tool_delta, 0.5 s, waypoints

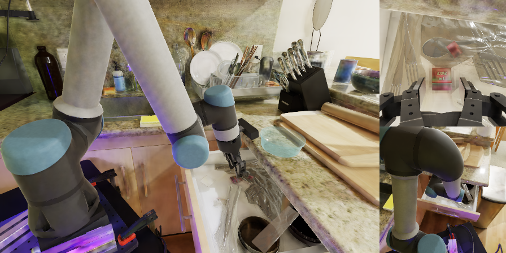R 159 429 511, 29 95 9, 30 0 -95, 42. Camera 513, 0 46 89, 100 0 0

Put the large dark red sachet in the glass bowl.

R497498533500501500499
